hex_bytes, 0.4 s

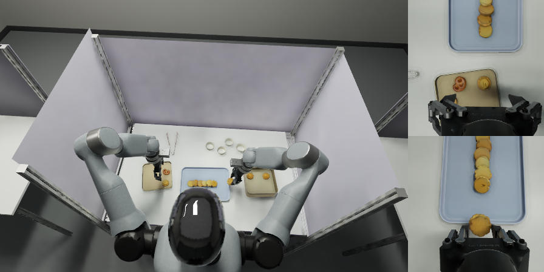R 174 1315 569, -25 97 0, 1 0 100, 42. L -233 1258 595, 9 100 0, -2 0 -100, 101. Camera 1387, 1 83 56, 100 -1 0

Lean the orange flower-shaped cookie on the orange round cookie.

92182F8B77F08B98189D4800800800800800800000
